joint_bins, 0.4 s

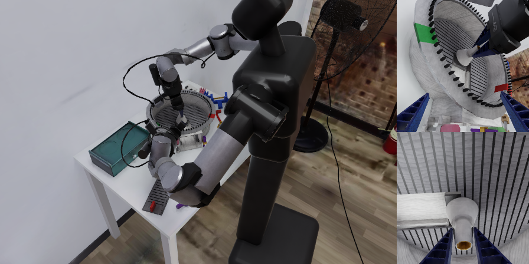R joints -86 -26 84 -53 -88 81 -85, 422 -120 78, -8 -11 -99, 67 -74 2, 30. L joints -25 54 -45 -97 119 27 119, 368 39 114, 33 -85 -41, -47 -52 71, 103. Camera -151 858 1044, 31 -65 -70, -90 -44 1

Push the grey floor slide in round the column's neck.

120 122 125 118 124 136 132 73 82 184 46 79 52 45 27 232
